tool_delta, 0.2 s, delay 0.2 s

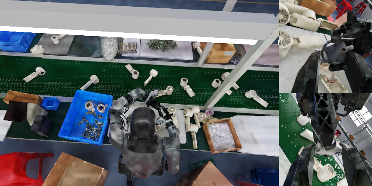R 158 957 434, -41 -1 91, 58 -77 25, 31. L 150 957 440, 82 27 -51, -33 -51 -80, 30. Camera 1108, 1 87 50, 100 -2 0

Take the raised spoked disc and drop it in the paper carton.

R501502500499500500469 L504502500499500501470
